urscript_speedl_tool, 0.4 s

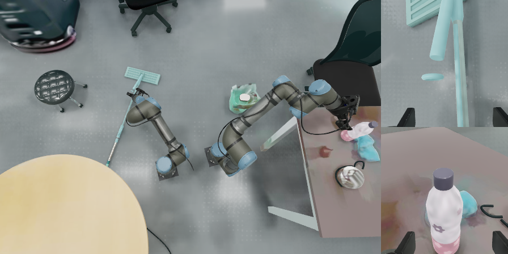R 810 1006 369, 78 50 -36, -42 0 -91, 87. L -556 1875 957, -42 73 53, 77 60 -21, 87. Camera 1960, 0 95 32, 100 0 0

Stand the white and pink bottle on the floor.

speedl(in_tool([0.002, -0.008, 0.028, 0.00, 0.01, 0.00]), a=5) # right
rq_move(0) # right
speedl(in_tool([0.000, 0.000, 0.000, 0.00, 0.00, 0.00]), a=5) # left
rq_move(1) # left
